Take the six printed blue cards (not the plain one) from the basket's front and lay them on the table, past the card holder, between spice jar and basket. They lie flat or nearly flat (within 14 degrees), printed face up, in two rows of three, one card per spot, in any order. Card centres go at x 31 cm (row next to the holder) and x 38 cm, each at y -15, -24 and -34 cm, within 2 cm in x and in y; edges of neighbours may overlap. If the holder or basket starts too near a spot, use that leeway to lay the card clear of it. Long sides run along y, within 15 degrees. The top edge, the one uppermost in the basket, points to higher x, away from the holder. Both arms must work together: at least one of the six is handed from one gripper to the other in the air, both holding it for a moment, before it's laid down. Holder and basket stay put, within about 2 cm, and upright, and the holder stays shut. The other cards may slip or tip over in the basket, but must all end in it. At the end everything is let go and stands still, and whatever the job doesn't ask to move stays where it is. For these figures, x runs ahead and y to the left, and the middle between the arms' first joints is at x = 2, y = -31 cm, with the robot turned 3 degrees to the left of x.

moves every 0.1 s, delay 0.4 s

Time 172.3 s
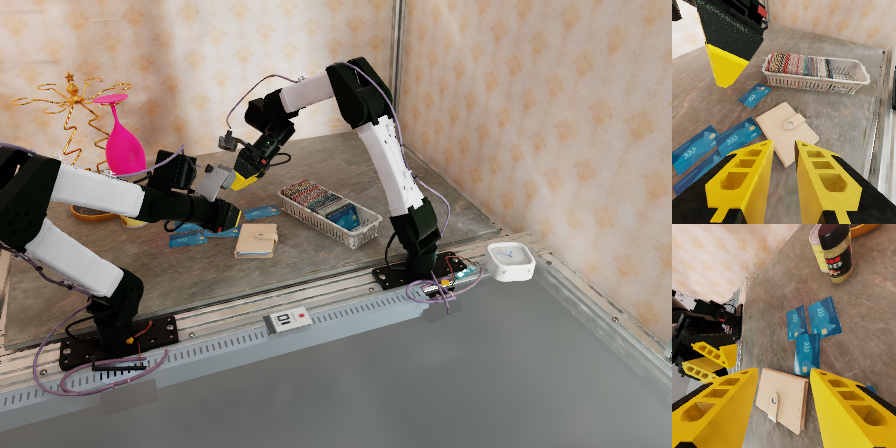C532 R439645529436557448485557581052 L444645501550550571581503441022

R500493502502505501500
R501484505504511502500
R507480506506518501506
R509480509508524501506
R512485512509528500505 L498499504499503503500
R514491514508530500500 L497498507497506506500
R517494516507531500500 L496497511495510510507
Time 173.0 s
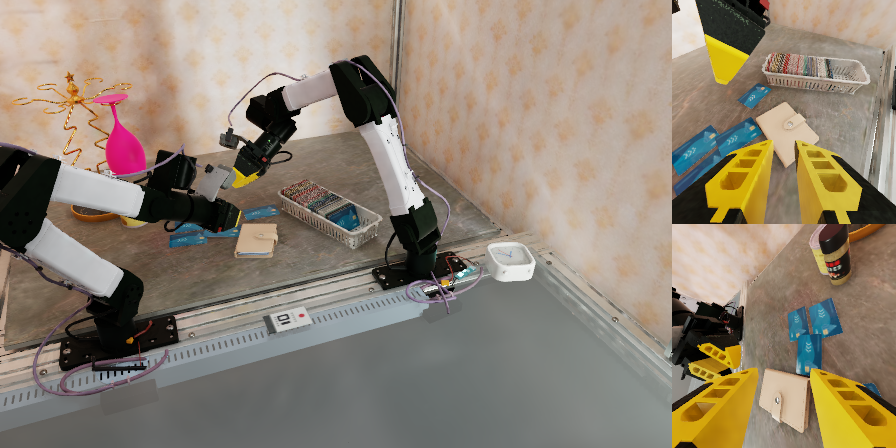C532 R441642528434557451487556582053 L444645501550550571581503441022

R520494517507531500500 L496496514493514513507
R524493518507532500500 L496499514491517516509
R528493519508533501500 L494504512488519518506
R534495520507533501505 L493508511487520519508
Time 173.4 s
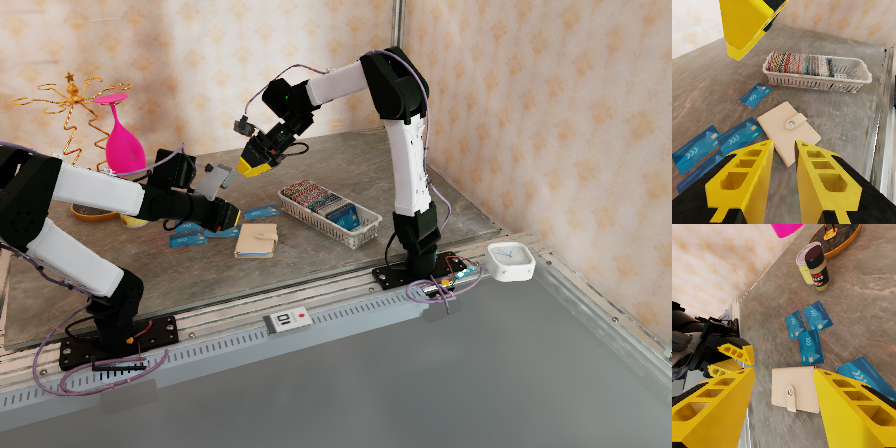C532 R448635526426559469506551586059 L443645502549551570580505441023

R538497521507533501505 L491511509486520519506
R525500522506526501500 L494512500488516514500
R527503521506525500500 L493513498488516514505
R530506520506525500500 L493513499487516514505
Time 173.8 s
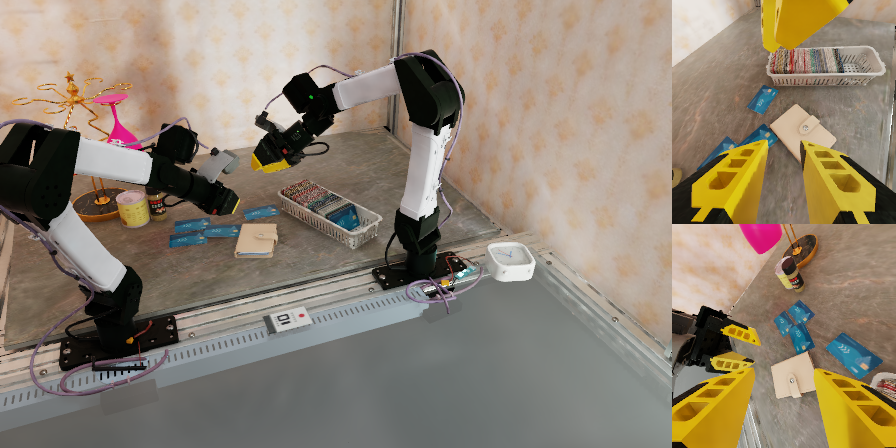C532 R458632526422561491528547584060 L441641511548561563573512433034

R530507517505523500500 L493510502489513512500
R533505517506523500500 L492511502489513512506
R536506517505524500500 L490513500488513513506
R537512515503523498500 L489512502488512513500
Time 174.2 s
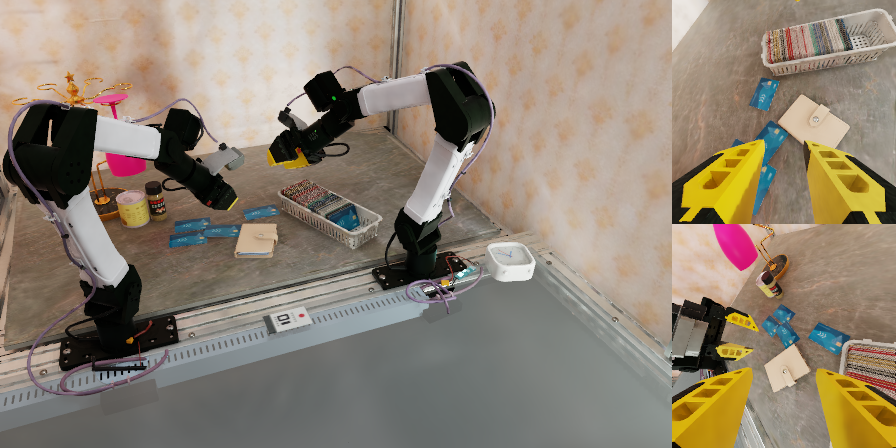C532 R468631527422562510545544578064 L440642515545573552561517423041

R541513514503523498506 L487514502488512515506
R543516514502523497506 L484516500487512517505
R540518513501522496500 L485516499488510516500
R540519512501521496500 L483518499487511518506
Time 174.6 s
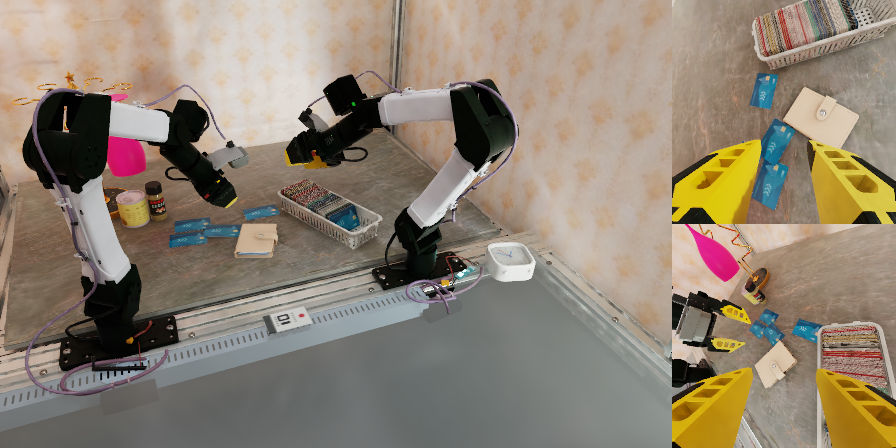C532 R479630528425560526558541571064 L440643520541580543551519416047

R540520512501520496500 L482520498485513521506
R531519511486529506508 L483521500484515523508
R519515509472537516508 L483523497483516524505
R508513508462543525511 L485525491482517524508
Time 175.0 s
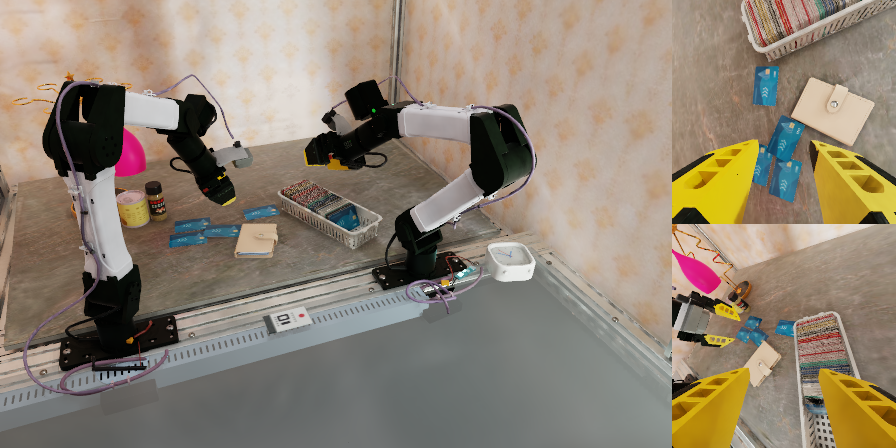C532 R490631529430559541569539561069 L438645524534587535540520411053

R506512509457547530507 L488525487481518523505
R505511509454549533511 L489529486482516520500
R504511509453551534507 L488532486483513517500
R502518508463538522500 L487537485486509513500
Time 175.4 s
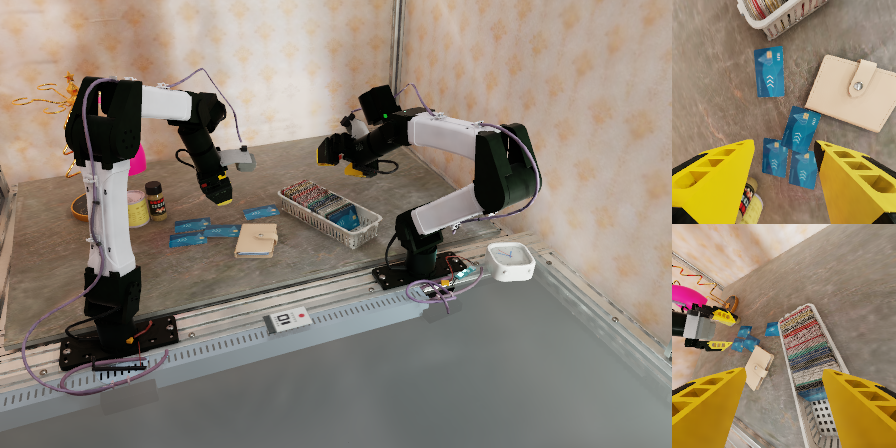C532 R498633530436560548577551538078 L436649530521594526527520406062

R501525506473524510500 L489537487488506509500
R501525506484514503500 L492529487490505506500
R501528506488509498500 L494529487491504505500
R501528506490507496500 L494529488492503504500
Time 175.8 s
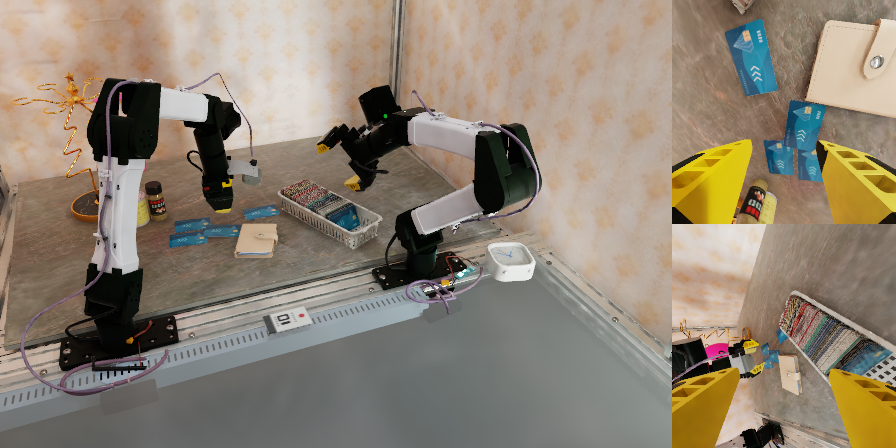C532 R499633531437562547561577481090 L436657531508598516512515402065

R501524506493506496500 L495525488492503503500
R502524506493505496500 L495521488492503503500
R502522506494505496500 L496516488492502502500
R502522505495504496500 L496515487491502502500
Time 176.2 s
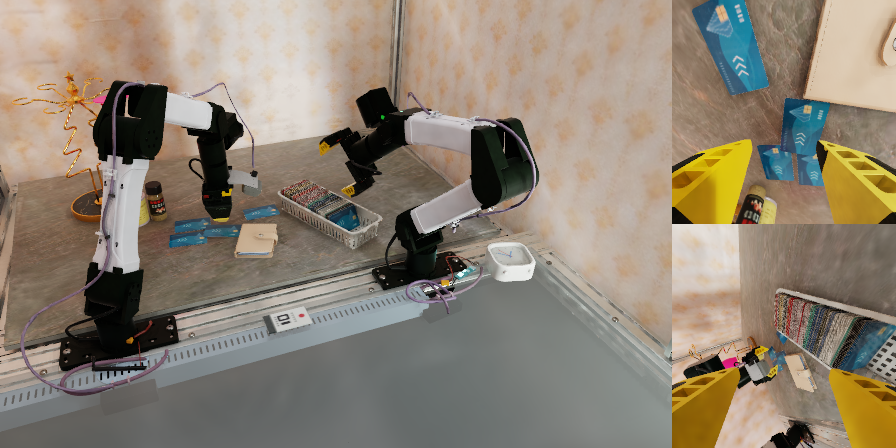C532 R499637531439566544554575461090 L434662530505599513510513401065

R502519505496504496500 L495515485491502502500
R502518505496504497500 L495515485491502503500
R502519505496504496500 L495515485491502503500
R502520504496504496500 L495514486491502502500
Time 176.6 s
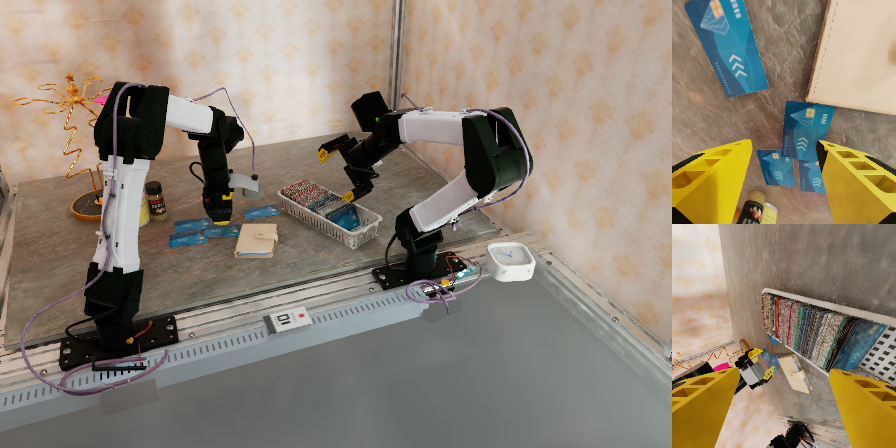C532 R498642531443571540556570455090 L435664531505599514510513401065

R502521505496504496500 L495514486491502503500
R502517505497504497500 L495514486491502503500
R502516505497504497500 L495514486491502503500
R502513504499504498500 L495514486491502502500
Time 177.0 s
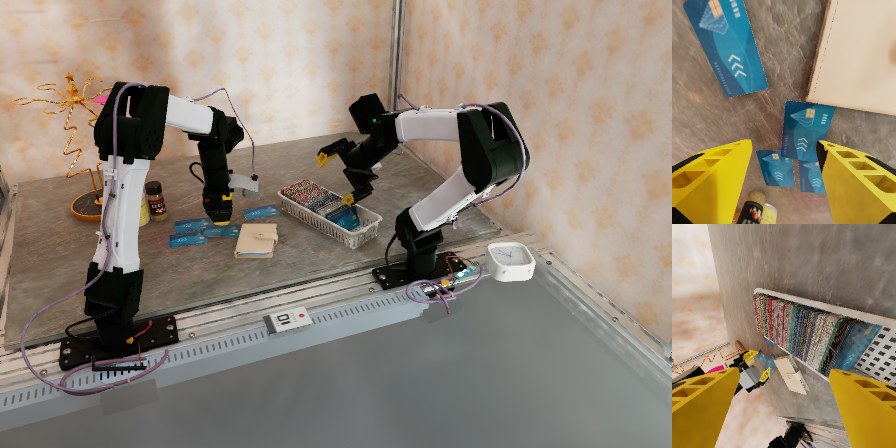C532 R498644531444574537558567453090 L435664530505599514510513401065

R502512504499504498500 L495514486491502503500
R502511505499504498500 L495513487492502502500
R502511505499504498500 L495511488493501502500
R502511505499504498500 L496510488493501502500
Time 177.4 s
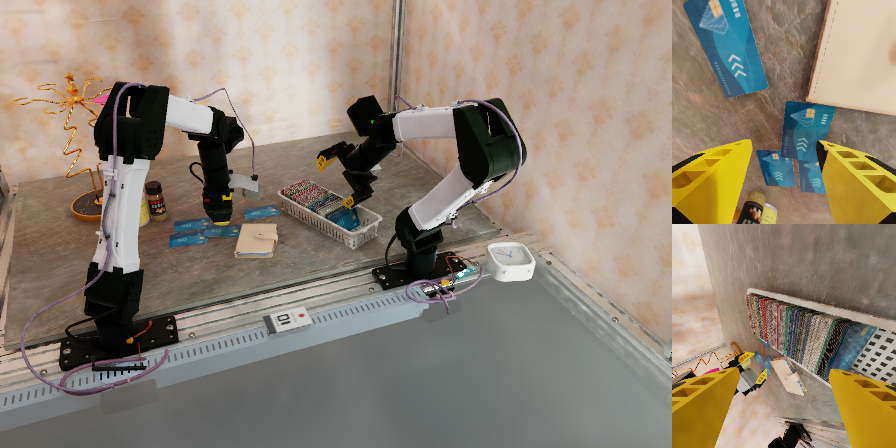C532 R498646531446576535559565451090 L435664530505599514510513401065

R502511505499504498500 L496510488493501502500
R502511505499504498500 L496509489493501502500
R502511505499504498500 L496510489493501502500
R502511504499504498500 L496509489493501502500
R502511504499504498500 L496510489493501502500
R502510505500504498500 L496510489493501502500
R502509505500504499500 L496509489493501502500
R502509505501504498500 L496509489493501502500
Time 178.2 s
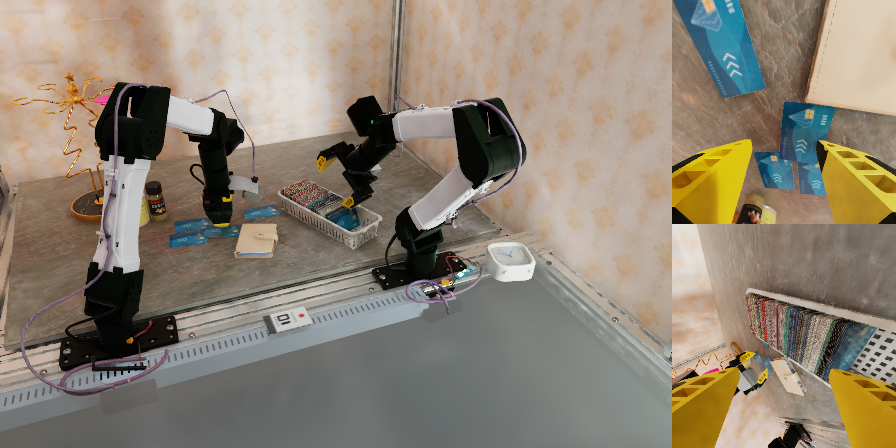C532 R498646531446576535559564451090 L434665530504599513509512401065

R502509505501504498500 L496509489493501502500
R502508506501503498500 L496509489493501502500
R502508506501503498500 L496509489493501502500
R502508506501503498500 L496508489493501502500
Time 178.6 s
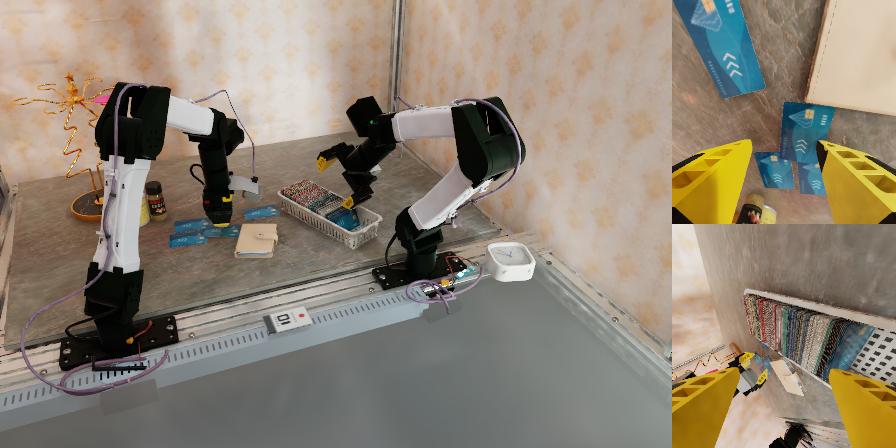C532 R498647531446577535558564450090 L434665530504599513509512401065

R502507506501503499500 L496505490495501501500
R502507506501503499500 L497501493497501501500
R502507505501503499500 L498500495
R501507505501503499500 L498500495
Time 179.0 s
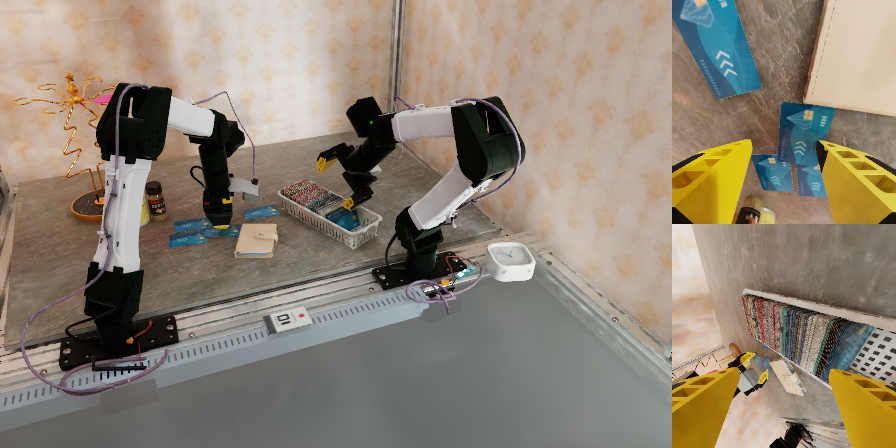C532 R498647531446577534558563449090 L434667529504599511509510401065

R501507505501503499500 L498500495
R501507505501503499500 L498500495
R502507505502503499500 L498500495
R502507505502503499500 L498500496
R502505506502503499500 L498499496
R501502508503503499500 L498499497
R500501508503503499500 L499499498
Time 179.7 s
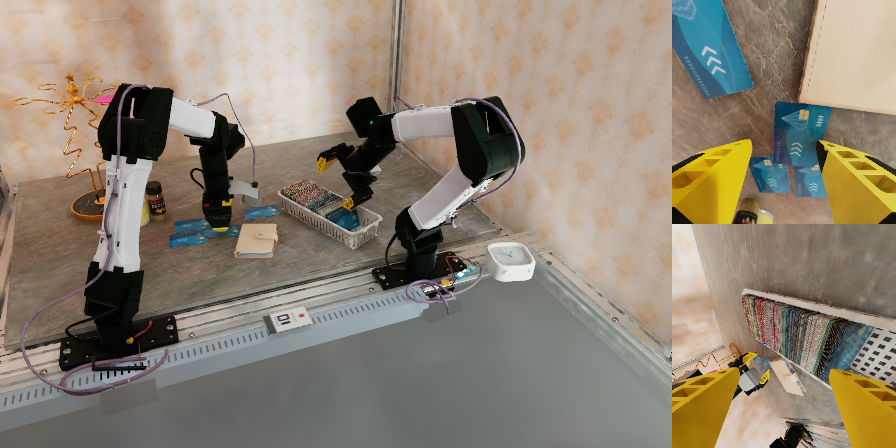C532 R499647531446577534558563449090 L434668528503600509508508401065

R500501508503503499500
R500501508503503499500
R500501507503503500500
R500501507503503500500
